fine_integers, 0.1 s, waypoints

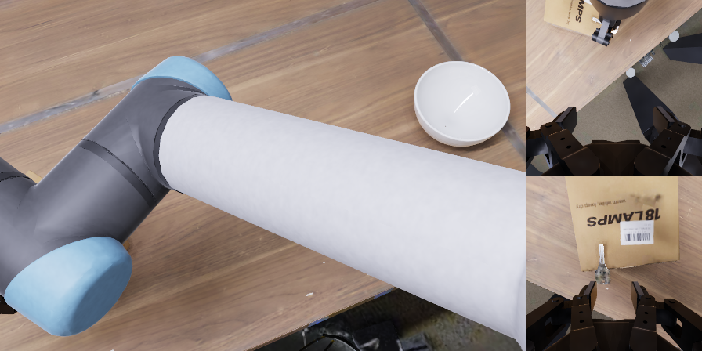R 425 154 151, 0 -1 -100, 44 -90 0, 41. L 323 251 305, -4 0 -100, -66 -75 2, 85. Camera 149 15 802, 41 -18 -89, -40 -92 0
42541,15415,15146,30568,7062,-95,4056,32344,25084,30519,29319,-10970,-583,8493

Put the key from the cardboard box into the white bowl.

42275,15667,14974,30564,7093,-82,4112,32335,25088,30505,29319,-10970,-588,8494
